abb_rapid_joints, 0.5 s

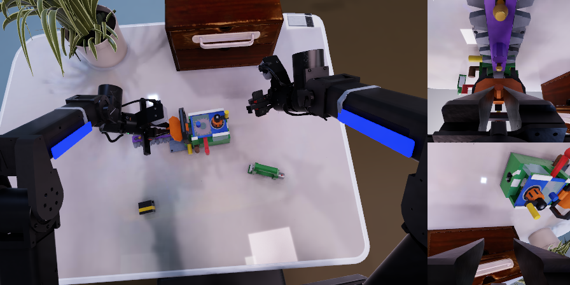R joints 0 115 74 -11 -23 -5, 484 -193 192, 47 40 -78, -28 91 30, 40. L joints -9 148 108 -31 51 75, 479 70 105, 1 -76 -65, 100 1 0, 14. Camera 206 -40 759, 30 -3 -95, -16 -99 -2
T_ROB_R: MoveAbsJ [0.2,114.6,74.0,-10.8,-22.7,-4.5], vmax, fine, tool0;
T_ROB_R: g_MoveTo 40.2;
T_ROB_L: MoveAbsJ [-9.4,148.3,107.5,-30.9,50.9,75.1], vmax, fine, tool0;
T_ROB_L: g_MoveTo 14.0;

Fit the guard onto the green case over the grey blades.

T_ROB_R: g_MoveTo 39.7;
T_ROB_L: MoveAbsJ [-6.6,154.8,108.2,-22.9,65.5,75.5], vmax, fine, tool0;
T_ROB_L: g_MoveTo 0.0;
